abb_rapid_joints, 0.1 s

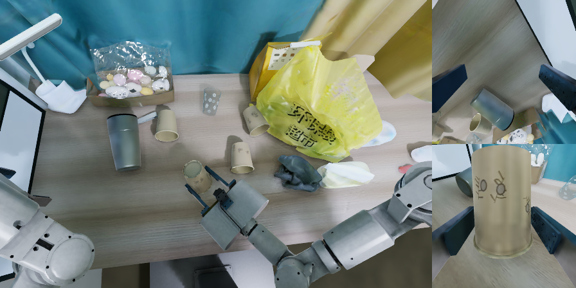R joints -27 106 -36 -87 -14 72 113, 415 51 70, 73 60 -32, 62 -78 -2, 66. L joints 20 107 50 81 -123 126 -97, 412 429 178, 2 1 -100, 64 77 2, 94. Camera 312 75 704, 30 -12 -94, -10 -99 10
T_ROB_R: MoveAbsJ [-26.8,106.3,-35.6,-87.2,-14.4,72.3,113.5], vmax, fine, tool0;
T_ROB_R: g_MoveTo 65.7;
T_ROB_L: MoveAbsJ [19.9,107.3,50.4,81.2,-122.9,125.9,-96.5], vmax, fine, tool0;
T_ROB_L: g_MoveTo 94.0;

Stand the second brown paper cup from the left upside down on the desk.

T_ROB_R: MoveAbsJ [-26.7,106.3,-40.0,-89.2,-16.5,72.2,115.3], vmax, fine, tool0;
T_ROB_R: g_MoveTo 61.7;
T_ROB_L: MoveAbsJ [19.6,107.3,50.5,81.0,-122.9,126.0,-96.7], vmax, fine, tool0;
